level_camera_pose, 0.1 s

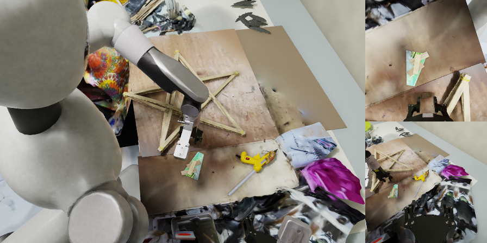R 201 628 74, 35 60 72, 90 0 -44, 69. L 30 869 422, -1 100 -4, -97 0 24, 36. Camera 911, 0 87 50, 100 0 0
R550657269535560572590500456069 L507717356499600496403500524036

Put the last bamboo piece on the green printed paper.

L507722356498600495403499525037
